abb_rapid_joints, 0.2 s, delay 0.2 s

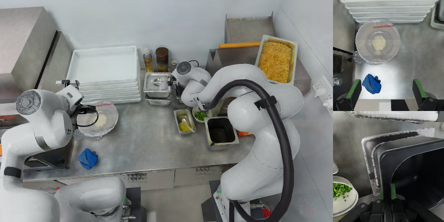R joints 4 15 13 -123 -41 148 -35, 611 -161 167, 36 -20 -91, 93 -1 37, 12. L joints 6 -62 7 -160 2 126 11, 345 376 395, 47 1 -89, 0 -100 -1, 91. Camera -123 23 1099, 53 -3 -85, -8 -100 -2
T_ROB_R: MoveAbsJ [4.2,14.6,13.2,-123.3,-41.4,148.3,-35.4], vmax, fine, tool0;
T_ROB_R: g_MoveTo 12.0;
T_ROB_L: MoveAbsJ [6.0,-62.2,7.1,-160.3,2.4,125.6,11.4], vmax, fine, tool0;
T_ROB_L: g_MoveTo 90.8;

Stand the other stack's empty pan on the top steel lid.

T_ROB_R: MoveAbsJ [4.6,5.6,16.4,-117.2,-29.7,134.4,-44.9], vmax, fine, tool0;
T_ROB_R: g_MoveTo 0.4;
